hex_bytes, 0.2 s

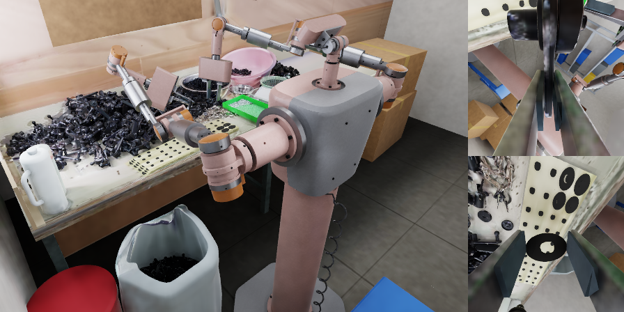R -89 577 1294, -9 98 -17, 90 1 -44, 38. L -176 537 1158, 88 47 6, 36 -74 57, 6. Camera 740, 0 56 83, 100 0 0

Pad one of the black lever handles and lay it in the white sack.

6A379A74A86F6A77CB897800800800800800800FFF
